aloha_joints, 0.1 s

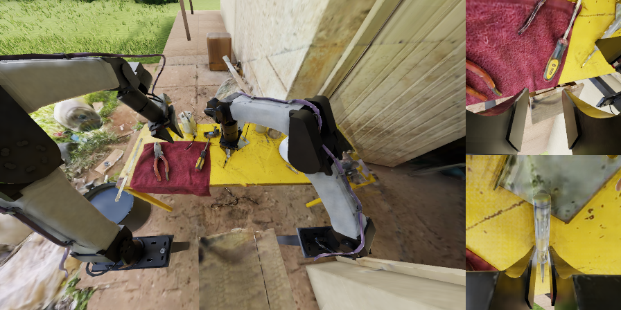R joints 42 142 121 -65 9 64, 355 12 17, 16 -8 -98, -38 -93 1, 14. L joints -3 111 92 -63 22 -14, 360 219 127, 11 -39 -91, 14 -90 40, 43. Camera 18 24 515, 54 -5 -84, -5 -100 2
[-0.053, 1.933, 1.604, -1.093, 0.390, -0.248, 0.49, 0.731, 2.477, 2.116, -1.142, 0.163, 1.109, 0.16]

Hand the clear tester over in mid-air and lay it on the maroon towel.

[-0.090, 1.945, 1.636, -1.096, 0.511, -0.262, 0.48, 0.705, 2.233, 1.958, -1.066, 0.046, 1.024, 0.00]
